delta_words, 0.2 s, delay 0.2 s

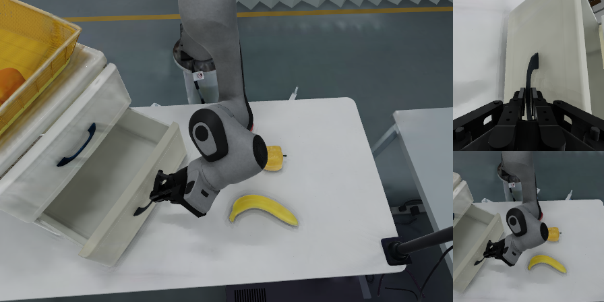R -178 740 261, -77 64 -7, -62 -71 32, 8. Camera 862, 0 88 47, 100 -1 0

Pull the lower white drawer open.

R right 38 down 16 near 29 cw 1 close 8
